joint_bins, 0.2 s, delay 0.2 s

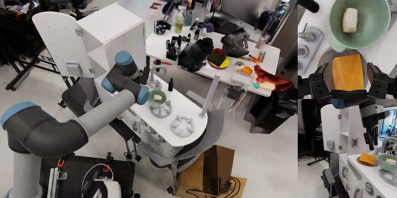R joints -202 -58 78 -126 -97 69, 743 -185 395, 21 -21 -95, -98 1 -22, 57. Camera 47 -404 1304, 56 14 -81, 24 -97 -1

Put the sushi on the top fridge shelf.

128 127 130 125 128 128 172
